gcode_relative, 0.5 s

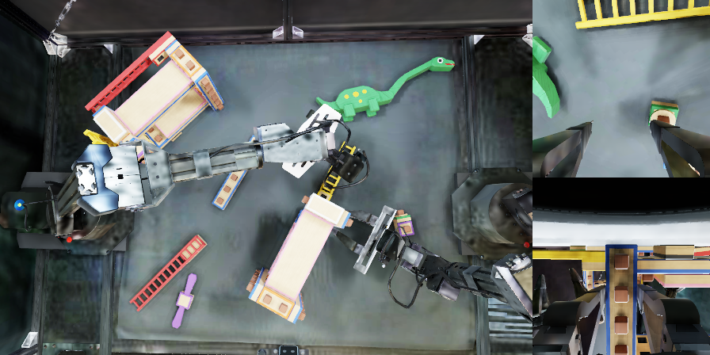R -16 -105 53, 46 87 -17, -88 47 0, 31. L 168 -36 64, 25 3 -97, -81 55 -19, 52. Camera -6 5 862, 10 6 -99, 0 -100 -6

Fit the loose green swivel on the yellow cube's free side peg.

T1 G91 G1 X0.0 Y0.0 Z0.0 A0.0 B0.0 C0.0 S0.0
T2 G91 G1 X-18.0 Y15.0 Z4.6 A6.4 B3.1 C-1.5 S53.5
